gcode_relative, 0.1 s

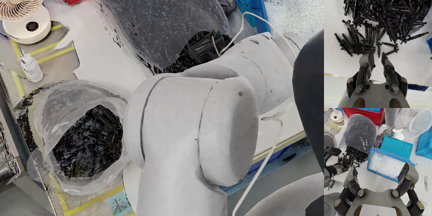R 450 -333 259, 75 24 -62, 31 -95 1, 121. L 398 -106 46, 35 4 -94, 14 -99 1, 16. Camera 91 210 843, 38 -20 -90, -47 -88 0

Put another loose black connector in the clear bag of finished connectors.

T2 G91 G1 X0.1 Y-0.7 Z-2.7 A0.0 B0.0 C0.0 S16.6
